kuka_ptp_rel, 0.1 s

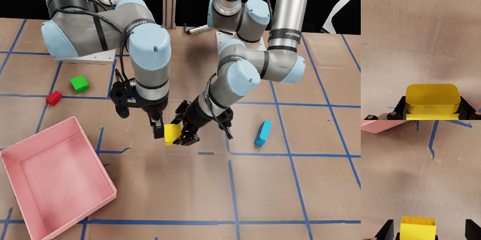R joints 110 -70 85 -105 -90 96, 541 -36 213, 0 0 -100, -97 -24 0, 87. L joints -99 -107 -107 -45 62 -110, 543 27 148, 8 -49 -87, 99 15 0, 62. Camera 877 -5 825, -49 7 -87, 1 100 7

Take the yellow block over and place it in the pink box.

R: GRIP(87.6)
L: PTP_REL {A1 0.01, A2 -0.02, A3 0.09, A4 -0.19, A5 0.02, A6 0.18}
L: GRIP(22.5)
